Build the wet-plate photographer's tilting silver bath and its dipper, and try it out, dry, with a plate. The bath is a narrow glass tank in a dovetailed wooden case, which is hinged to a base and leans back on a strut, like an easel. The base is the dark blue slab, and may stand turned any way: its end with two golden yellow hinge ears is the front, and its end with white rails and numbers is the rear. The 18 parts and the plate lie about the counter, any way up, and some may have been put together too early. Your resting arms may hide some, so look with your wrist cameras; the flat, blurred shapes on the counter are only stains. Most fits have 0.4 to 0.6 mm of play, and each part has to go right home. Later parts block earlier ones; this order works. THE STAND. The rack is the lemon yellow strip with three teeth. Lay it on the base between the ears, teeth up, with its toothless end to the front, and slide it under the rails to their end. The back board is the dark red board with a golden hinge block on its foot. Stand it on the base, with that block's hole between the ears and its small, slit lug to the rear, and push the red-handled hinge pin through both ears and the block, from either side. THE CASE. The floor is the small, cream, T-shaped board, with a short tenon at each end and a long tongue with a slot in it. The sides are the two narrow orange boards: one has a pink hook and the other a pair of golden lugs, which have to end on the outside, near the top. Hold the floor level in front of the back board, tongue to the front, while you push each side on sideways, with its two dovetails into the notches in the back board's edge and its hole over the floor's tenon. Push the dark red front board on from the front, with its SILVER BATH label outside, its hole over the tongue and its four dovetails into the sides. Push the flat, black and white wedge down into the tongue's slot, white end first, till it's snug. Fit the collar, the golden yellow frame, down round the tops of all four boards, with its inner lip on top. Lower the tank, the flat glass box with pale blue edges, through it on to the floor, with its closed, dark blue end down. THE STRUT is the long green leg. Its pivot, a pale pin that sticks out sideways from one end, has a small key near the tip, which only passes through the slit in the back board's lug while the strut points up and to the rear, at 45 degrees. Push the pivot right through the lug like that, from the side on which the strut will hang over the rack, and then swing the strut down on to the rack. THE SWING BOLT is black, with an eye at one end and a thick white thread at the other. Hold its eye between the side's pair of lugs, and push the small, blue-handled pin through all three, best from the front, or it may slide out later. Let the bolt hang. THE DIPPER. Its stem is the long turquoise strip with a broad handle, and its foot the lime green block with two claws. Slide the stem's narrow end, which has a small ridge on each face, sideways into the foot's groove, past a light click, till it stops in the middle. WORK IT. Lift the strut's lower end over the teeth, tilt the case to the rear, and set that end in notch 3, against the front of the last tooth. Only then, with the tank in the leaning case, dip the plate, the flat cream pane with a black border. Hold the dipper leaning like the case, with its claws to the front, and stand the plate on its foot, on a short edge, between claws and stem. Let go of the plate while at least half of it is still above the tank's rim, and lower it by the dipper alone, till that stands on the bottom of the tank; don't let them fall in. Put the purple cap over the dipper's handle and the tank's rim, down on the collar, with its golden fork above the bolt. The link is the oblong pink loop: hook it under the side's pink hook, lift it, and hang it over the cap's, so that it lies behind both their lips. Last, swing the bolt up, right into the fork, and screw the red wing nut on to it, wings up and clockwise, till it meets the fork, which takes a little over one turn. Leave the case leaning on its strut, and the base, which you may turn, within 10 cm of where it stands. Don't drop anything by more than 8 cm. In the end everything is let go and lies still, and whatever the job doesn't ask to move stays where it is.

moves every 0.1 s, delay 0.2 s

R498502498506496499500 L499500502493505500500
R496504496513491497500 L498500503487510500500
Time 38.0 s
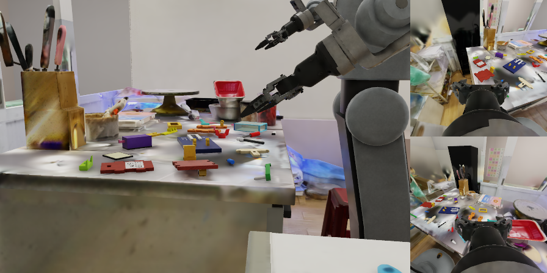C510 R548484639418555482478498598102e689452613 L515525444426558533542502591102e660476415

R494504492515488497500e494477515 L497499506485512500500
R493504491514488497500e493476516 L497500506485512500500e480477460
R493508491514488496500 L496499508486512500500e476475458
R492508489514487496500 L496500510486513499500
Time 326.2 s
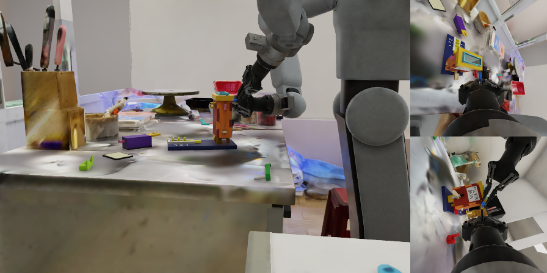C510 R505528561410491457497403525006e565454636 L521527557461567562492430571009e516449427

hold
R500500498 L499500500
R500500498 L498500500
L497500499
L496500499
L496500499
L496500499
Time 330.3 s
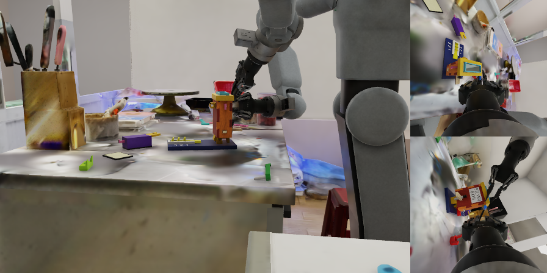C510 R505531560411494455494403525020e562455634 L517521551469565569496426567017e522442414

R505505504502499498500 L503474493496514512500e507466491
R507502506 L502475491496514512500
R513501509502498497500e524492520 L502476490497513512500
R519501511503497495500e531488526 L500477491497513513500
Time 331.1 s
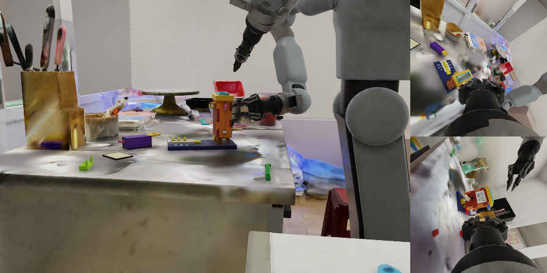C510 R517535562415507447480404521020e570449641 L518500543476562575547439564017e535425398

R514500481492493487500 L499480490498512512500
R513500474493493487500 L499480490498513512500
R511501468493493487500 L496482489498512512500
R510501466493493487500 L495483490498511512500
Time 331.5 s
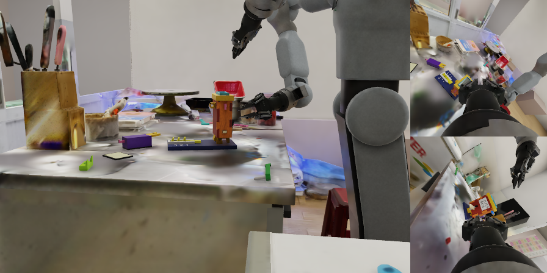C510 R524537554425517437458413527020e571444643 L518491539480560577569453555017e542423392

R506499475496495491500 L496489493499507508500
R503498475496496492500 L497489494499506507500
R504500469495496490500 L497489492498508509500
R504499468496495491500e479497484 L496488493499507509500
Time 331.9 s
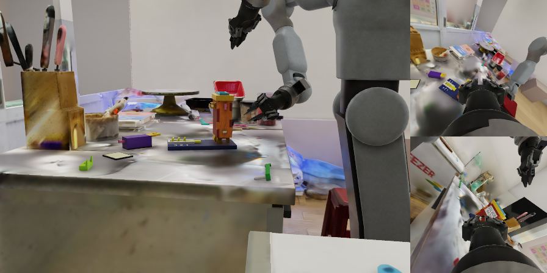C510 R528539543433524430442424529020e566442639 L517486536482559579582464545017e547422388

R504500468496495490500e477496482 L496489493499507508500
R503501466496495489500 L497489492499508509500
R503500465496496490500 L495489492499508509500
R502500465497496491500 L496490493499508509500e510495496
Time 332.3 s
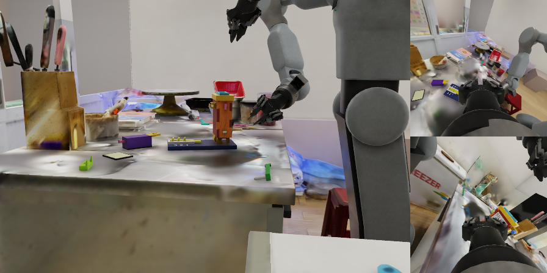C510 R530540529442530424429436529020e558441633 L515481533483558580591477535017e551422386

R503501464497496490500 L495489493500507509500e510494496
R503501463497496489500 L496491492500507509500
R503502463497496489500e477499473 L495491492499507509500
R502502463497496489500e476499471 L495491492499508509500
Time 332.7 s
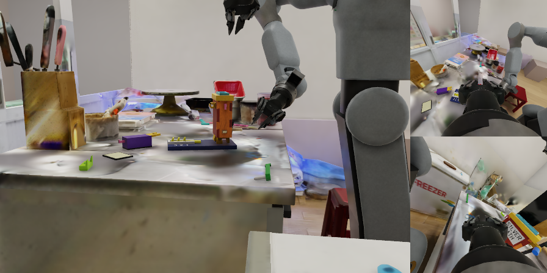C510 R531541515452535420418449527020e551441626 L514477530485556582597490524017e555422383

R500503464498496490500 L495492492500507509500
R497504465498497490500 L495491492500507509500
R497505465498497489500 L496491492500508510500e508497497
R498505468498497490500e485500475 L494491493500507509500e507497497
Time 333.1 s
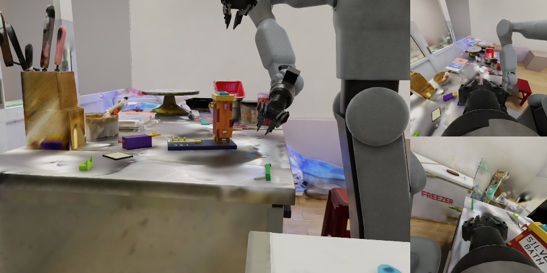C510 R533543500462540416409466525020e543441615 L513473527487555582599504512017e559423382

R497505467499497489500e487501476 L495493492500507509500
R498508466499496487500 L494492491500509511500
R496505472499497491500 L495492493500507509500
R495507477500498491500 L494493493500506508500
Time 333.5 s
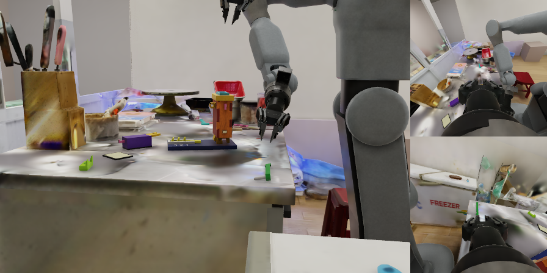C510 R534547485476544414403486520020e537443606 L511470523490553584598521499017e561423380

R496508479500498490500 L496494494500506508500
R495507481500499492500 L495494494501505507500
R495506486500499494500 L497495496501505506500
R496503492e501507499 L495495494500506508500
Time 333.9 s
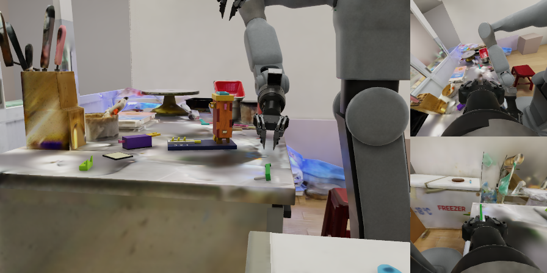C510 R534550478484547413402498517020e535445601 L510468521491552585595530491017e563424379

R495501498e502505503 L495495493500507510500
R496500501 L495495493501506509500
R496500501 L497497496500503505500
R496500501 L498497497500503504500
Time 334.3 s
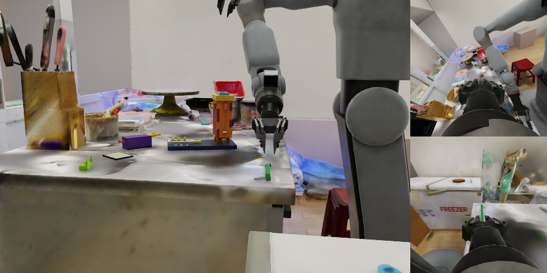C510 R534550476486547413401501516020e535446600 L508466518493551586589542482017e564425379

R496500501 L498497497500504505500
R498500501 L496497496501504505500
L497497496501504505500
L497498496500503505500
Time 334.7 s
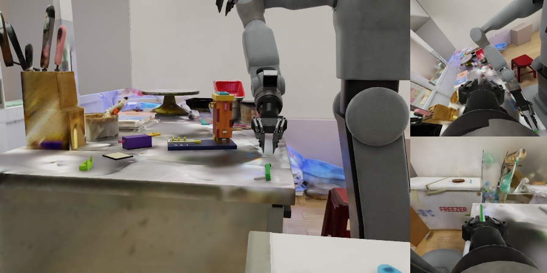C510 R533550476486547413401501516020e535446600 L507465517494550586585548478017e565426378

L498498498500503504500
L499498499
hold
hold
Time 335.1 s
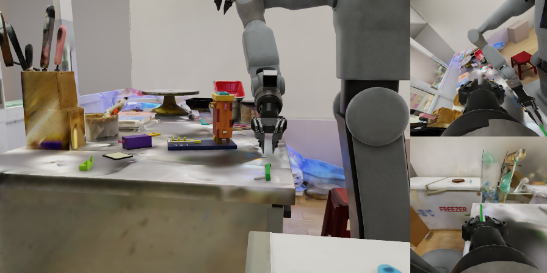C510 R533550476486547413401501516020e535447600 L506465516495550586581552475017e565426378

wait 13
R498507494500500499500
R497513488500500498500
R499511490
R500509491
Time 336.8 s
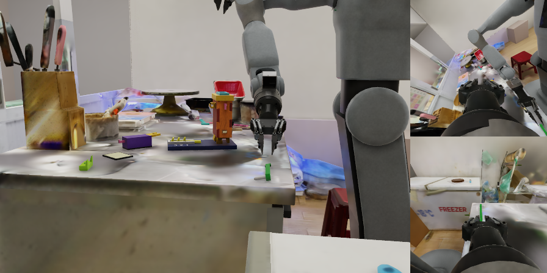C510 R532553474486547413401502517020e535448599 L506464516495550587581553475017e565426378

R499509491500500499500
R499509490
R499505495
R500504495
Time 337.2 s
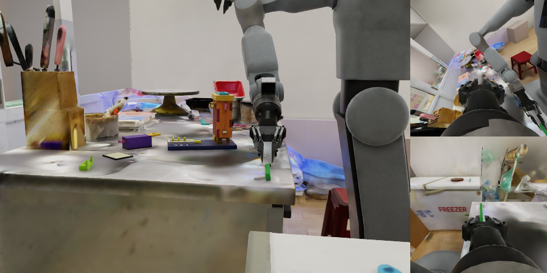C510 R531556471486547413401503517020e534452596 L506464516495550587581553475017e565426378

R500504494
R501504494
R501503495
R500503496
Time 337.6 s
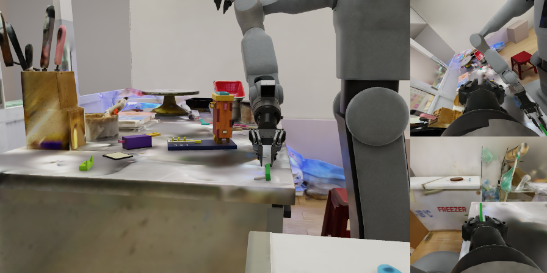C510 R531557469486547413401503517020e534453594 L506464516495550587581553475017e565426378

R500503496
R500503495
R501503495
R501502497500499499480
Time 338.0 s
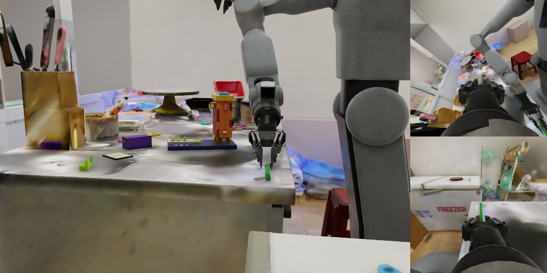C510 R531558467486547413401503517020e534454593 L506464516495550587581553475017e565426378

R501501498500500499480
R500500499500500500488
R501500499500500500490
R502500499500500500490
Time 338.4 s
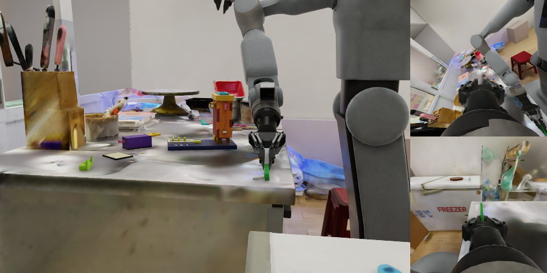C510 R531558467487547413401503517010e534455592 L506464516495550587581553475017e565426378

R502500499500500500490
hold
hold
hold
hold
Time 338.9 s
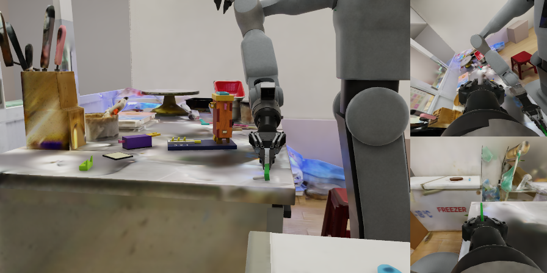C510 R532558467487547413401503517010e534453592 L506464516495550587580554473017e565426378

R500493500 L499502499500504506500
R500486500 L498503498501509513500
R498473500 L497505496501510514500
R496464501 L496506494501510514500
R497474500 L497504496501505508500
R500479511502497504490e503481515 L497504497501502506500
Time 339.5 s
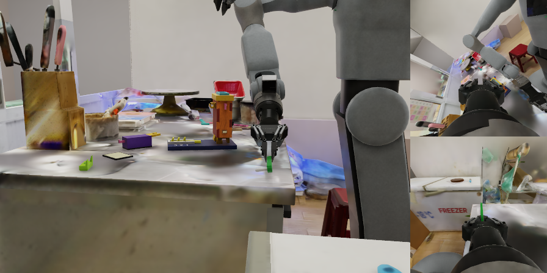C510 R532550467487548413401504516010e534449594 L506466515498548588563569464017e566427378

R503478522505495508490e505472521 L497504496501503510500
R501472524505495509490 L499505496501503511500
R502472524506495509490 L499506496501503511500
R500474527506494510490 L499506496502504512500
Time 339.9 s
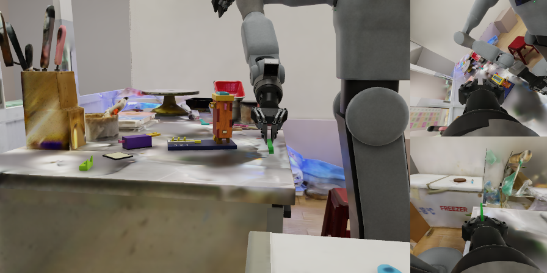C510 R533541473488551415401494510010e535438600 L504467513494546588552577463017e568429377

R499476524505494509490e514472525 L498505496501503511500
R496477525506494509490e517475527 L498506495501503511500
R494473525506494509490 L498506495501504513500
R493475521505495509490 L498507495501503510500
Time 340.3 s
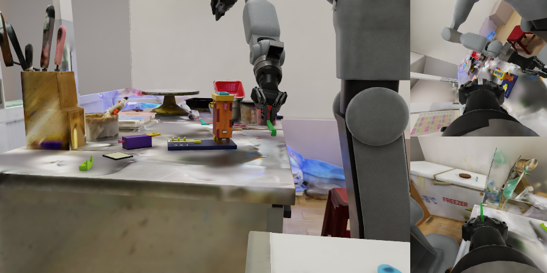C510 R533531485489558420402479499010e540423608 L502469511490543590533587462017e571433376

R492477521505494509490 L498506495501503511500
R492477525507492509490e520467515 L497508494500503514500
R489480521505494508490e518474514 L499507495500502510500
R487479519505494509490 L499506496501503510500
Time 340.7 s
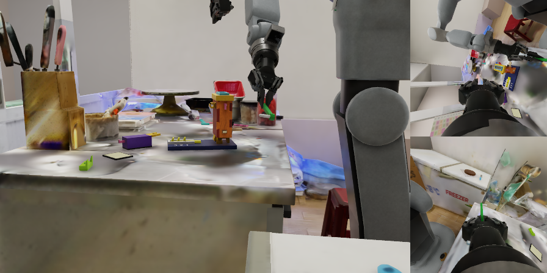C510 R531524493489563423406469488010e545412613 L500472508487541590516591461017e574435375

R487478522507491510490 L496508494501504514500
R486481517505494508490 L497507494500502510500
R484482517505494508490 L497507494499505509500
R482480522507491510490 L497508494499511512500
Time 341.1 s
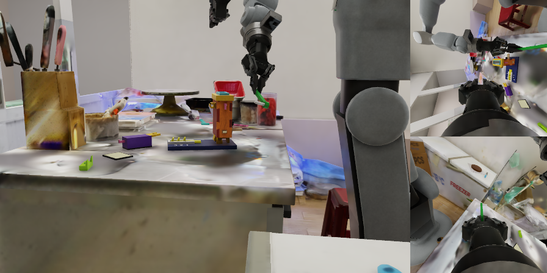C510 R527515501490568428412460474010e553399616 L499474506485538591496592461017e576437374

R481482516505494508490 L495508494499507507500
R479483514505494508490 L493508493499507507500
R478480518507490510490e514484503 L496509494499512511500
R480484512505494507490e511490504 L495508494499507507500
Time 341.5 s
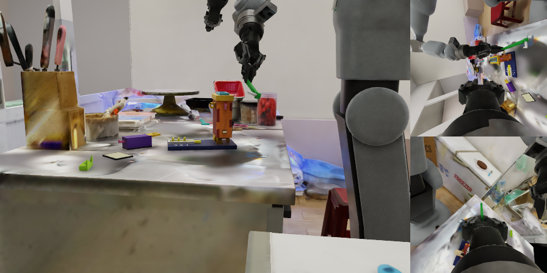C510 R523510507491573432420454462010e558392616 L498476504491537592479590462017e574435375

R478483509504494507490 L494507494500507507500
R477482512507489509490 L496509495500512511500
R468477512508488511490 L493512493500513513500
R468477509508488511490 L492511493501513513500
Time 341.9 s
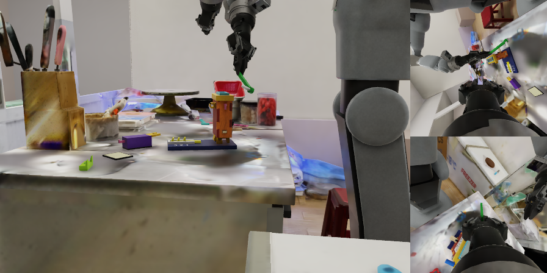C510 R516504512492578438431450447010e561387615 L497480502500537593461585466017e568432377

R468479506508487511490 L492510494502513513500
R469480503508487510490 L492510495502512513500
R470481500507487509490e494497488 L493510496502510513500
R473483497506488508490e493500490 L495509497503508513500e486490508
